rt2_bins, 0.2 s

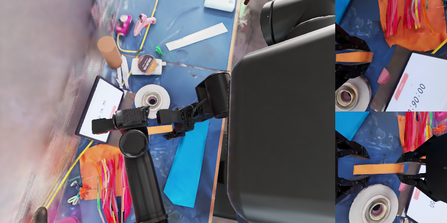R 227 -108 37, 45 18 -87, 34 -94 -1, 47. L 330 -74 57, 2 1 -100, 34 -94 0, 30. Camera 187 43 925, 5 -25 -97, -98 -20 0

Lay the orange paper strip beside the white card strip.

0 134 128 125 127 125 129 143 128 128 128 128 128 128 187
